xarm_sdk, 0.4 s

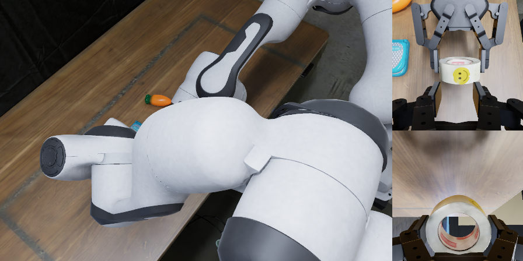R 463 121 103, 0 85 -52, -100 0 0, 63. L 468 178 172, -1 -51 -86, -100 1 0, 35. Camera 110 414 986, 31 -42 -86, -81 -59 0
right.set_servo_cartesian([463.4, 121.0, 102.8, 179.5, 58.7, -90.6])
right.set_gripper_position(630)
left.set_servo_cartesian([467.8, 178.1, 171.6, 179.7, -30.9, -90.2])
left.set_gripper_position(353)

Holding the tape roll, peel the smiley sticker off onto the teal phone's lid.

right.set_servo_cartesian([463.9, 123.6, 104.5, 180.0, 60.2, -89.7])
right.set_gripper_position(232)
left.set_servo_cartesian([466.2, 177.8, 169.4, 179.6, -30.1, -89.7])
left.set_gripper_position(354)
